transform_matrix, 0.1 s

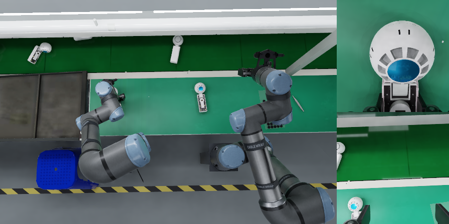R 377 -372 411, 47 -2 -88, -3 -100 1, 88. L 328 315 21, 0 0 -100, 34 -94 0, 45. Camera -17 6 1494, 19 0 -98, -2 -100 0
right matrix: 0.881 -0.033 0.471 0.377 -0.026 -0.999 -0.023 -0.372 0.472 0.008 -0.882 0.411; gripper: 0.088
left matrix: 0.940 0.341 0.002 0.328 0.341 -0.940 0.002 0.315 0.003 -0.001 -1.000 0.021; gripper: 0.045

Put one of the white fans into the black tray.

left matrix: 0.940 0.341 0.002 0.329 0.341 -0.940 0.001 0.316 0.002 0.000 -1.000 0.027; gripper: 0.004
